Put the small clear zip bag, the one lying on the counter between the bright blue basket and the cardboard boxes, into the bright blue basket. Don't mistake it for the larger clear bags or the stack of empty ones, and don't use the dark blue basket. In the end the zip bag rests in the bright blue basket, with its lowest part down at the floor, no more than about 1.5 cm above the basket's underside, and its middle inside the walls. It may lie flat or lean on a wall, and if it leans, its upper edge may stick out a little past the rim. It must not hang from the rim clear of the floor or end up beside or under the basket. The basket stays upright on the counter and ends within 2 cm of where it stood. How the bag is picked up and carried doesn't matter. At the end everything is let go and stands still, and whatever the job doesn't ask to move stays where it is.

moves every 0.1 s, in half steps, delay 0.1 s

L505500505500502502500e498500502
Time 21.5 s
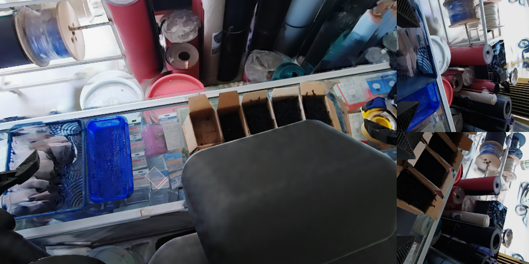C569 R610664329454560566581497559103e603643212 L390666304513559580599499484104e449659214

L517500519499510506500e493500503
L536502537495522513500e488498508
L555506553494534519500e482496511
L577508565494544523500e477496514
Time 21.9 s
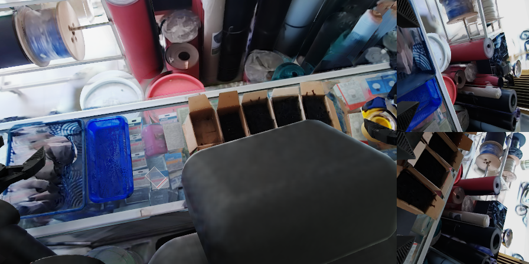C569 R610664329454560566581497559103e603643212 L396667310519562576595507470104e447658215

L593514568491552529500e472494517
L612522566490562533500e468494518
L625532558489568537500e468492518
L635544541487572538500e468492516
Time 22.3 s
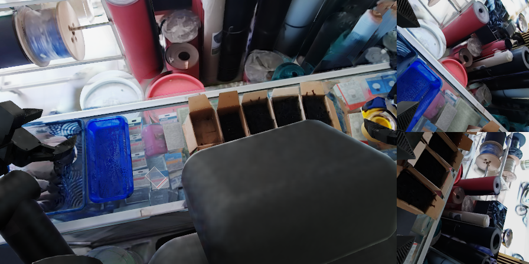C569 R610664329454560566581497559103e603643212 L418671323532573560571523434104e442657218

L640556522486576540500e468490516
L638566501486578542500e469490515
L632578480484578540500e469488513
L620584459484578540500e470488511
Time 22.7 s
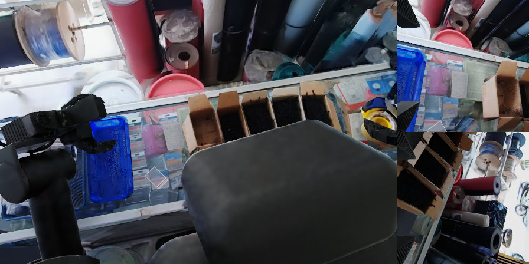C569 R610664329454560566581497559103e603643212 L446684324535588533518529406104e436655221

L603588440485576538500e470488509
L585586426483574536500e472488507
L564584416482568533500e474488507
L548576417485560528500e477488504
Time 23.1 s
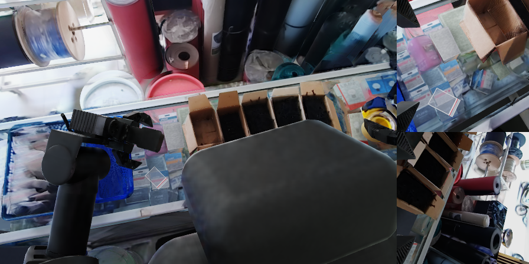C569 R610664329454560566581497559103e603643212 L464702309521597508462515409104e431653222

L531566422487552524500e480490500
L517552432488544520500e484492501
L510538447491532515500e487494502
L502522470495518507500e492496500
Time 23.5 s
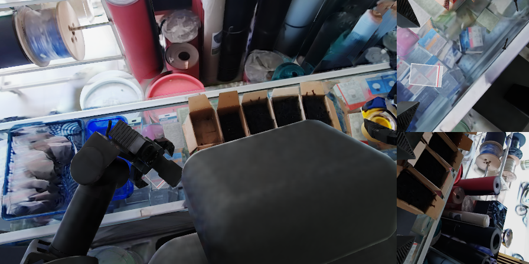C569 R610664329454560566581497559103e603643212 L470713296508600495434502425104e428652223

L498508489497508504500e496498501
hold
hold
hold
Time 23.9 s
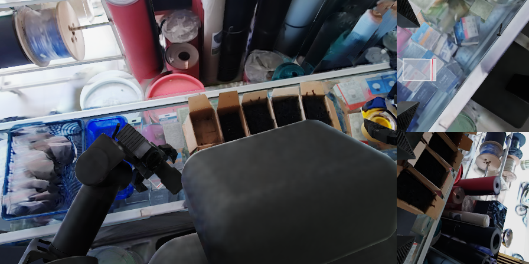C569 R610664329454560566581497559103e603643212 L470714294507600494432500427104e428651223

hold
L492512499504500503460
L489522496505500505460
L488526490503500505460
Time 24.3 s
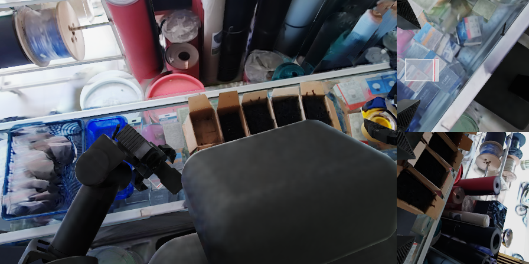C569 R610664329454560566581497559103e603643212 L468716295505600496432501427083e427651222

L493528493503500505475e476486498
L495530495505500507491e475486501
L493528497504502509500
L498520498
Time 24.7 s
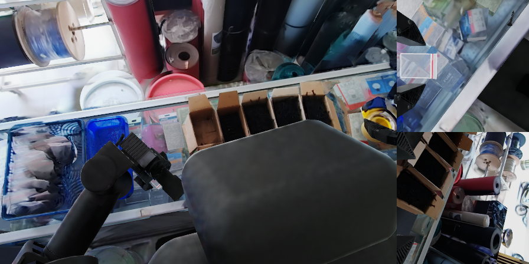C569 R610664329454560566581497559103e603643212 L467721294500600500431500427059e424649221

L500512498
L500506498500500498460
L502502500500500498460e491494502
L500502498500500500460
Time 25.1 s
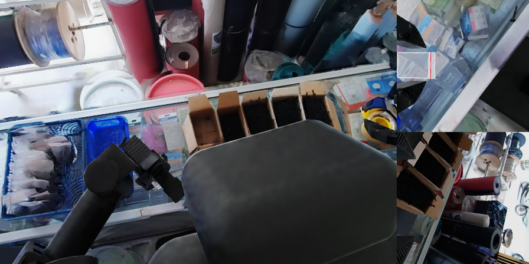C569 R610664329454560566581497559103e603643212 L467723294501600500431500427040e424649221

L498500498500500502461
L500500498500500500461
L502500498500500500461
L502490498
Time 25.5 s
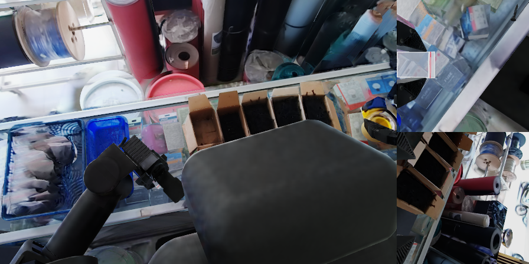C569 R610664329454560566581497559103e603643212 L467723294500600500431500427041e423649221

L500478498498500498490
L500468500
L497468504498500498490
L499468506e474482518
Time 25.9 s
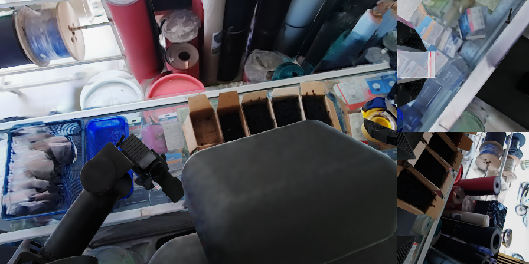C569 R610664329454560566581497559103e603643212 L467718293502600498431500427041e422648222

L497466507498500498490e470478521
L495476507
L497478507
L500474502
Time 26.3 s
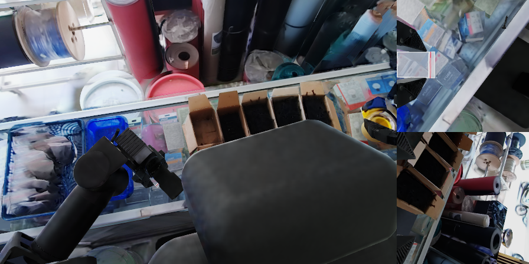C569 R610664329454560566581497559103e603643212 L467713293503600497431499427041e418645224

L499468504498500498490e473478515
L497478506e470474519
L492476509
L497472504500500498490
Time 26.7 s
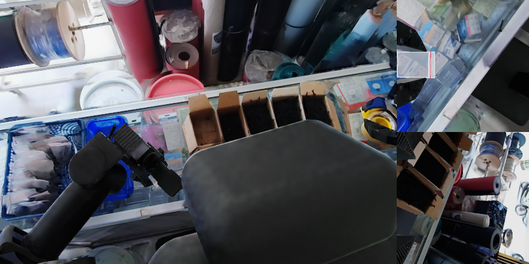C569 R610664329454560566581497559103e603643212 L467709293504600495431499427041e415642226

L499468504
L495478505e474476518
L499490506e479478516
L493496505
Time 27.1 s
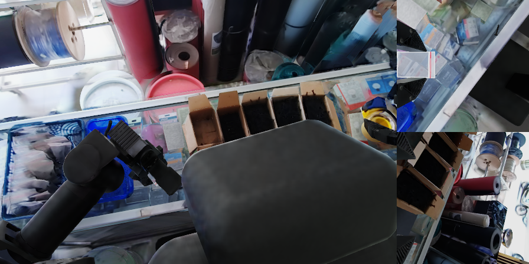C569 R610664329454560566581497559103e603643212 L467705293505600495432500427041e412640228

L497496504
hold
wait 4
L486502510500490500490e500500498
L445504531500466502490e500502488
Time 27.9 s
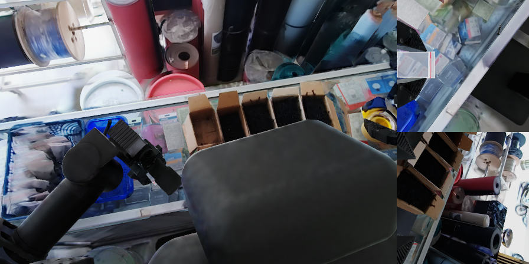C569 R610664329454560566581497559103e603643212 L466705294505600496433501426041e411639227

L395508548501438504490e499502473
L363510546501424504490e498502465
L362510529499430504490e499500463
L398508512500452502490e499500473
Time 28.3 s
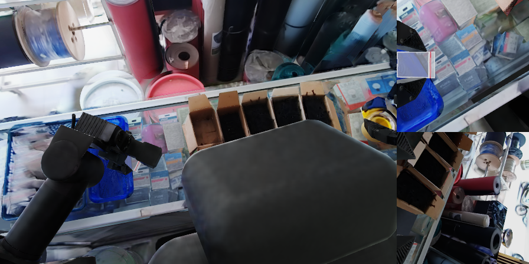C569 R610664329454560566581497559103e603643212 L442705304504600499474500403041e411639224

L455506500500480502490e501500486
L489506494
L499504496
L499504496
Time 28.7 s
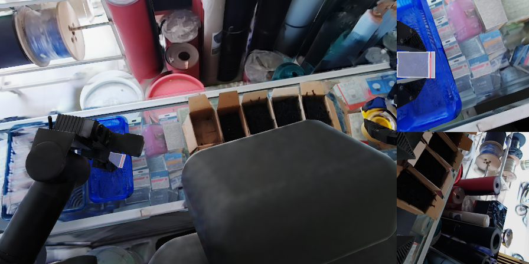C569 R610664329454560566581497559103e603643212 L437706304503600500482500402041e411639221

L499504496
L499504496
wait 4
L492526500e500500500
L476578498501500504490e498500498
L471592491501500506490e498498498
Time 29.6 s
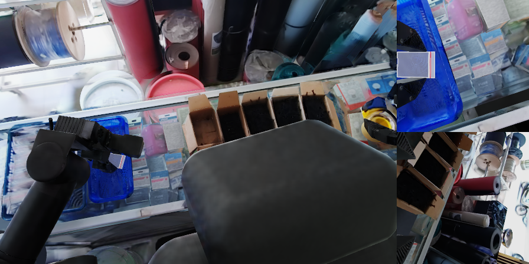C569 R610664329454560566581497559103e603643212 L435713305502600501483501402041e411639221

L482552487e498498500
L495512495
hold
hold
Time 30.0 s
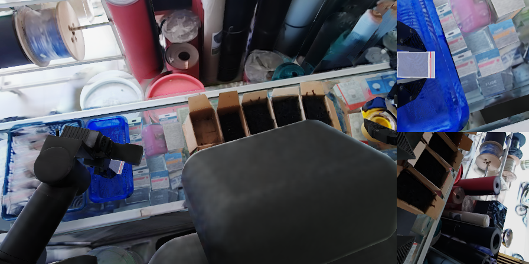C569 R610664329454560566581497559103e603643212 L432719303500600500483500402041e411639221

hold
L500504502
L500512502
L500512500
L502510502
L502504502500500500521
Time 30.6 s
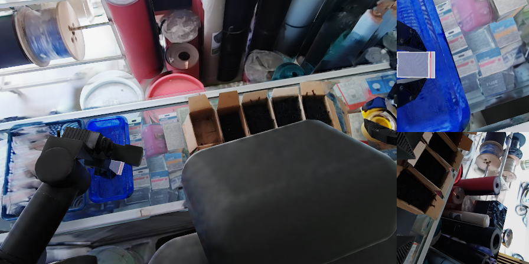C569 R610664329454560566581497559103e603643212 L432721303500600500482500402041e411639221

L502500502500500500521
L504486503500500500518
L504474503500500500508
L501466506
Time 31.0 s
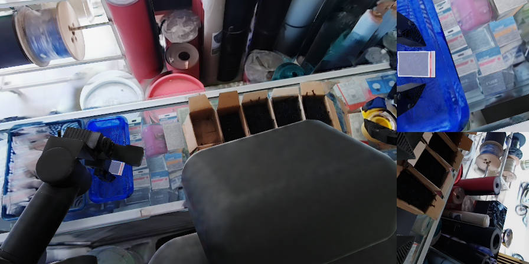C569 R610664329454560566581497559103e603643212 L433720302500600499482499402059e411639221

L497466506e481482503
L499466504e481480505
L497476504
L499478504
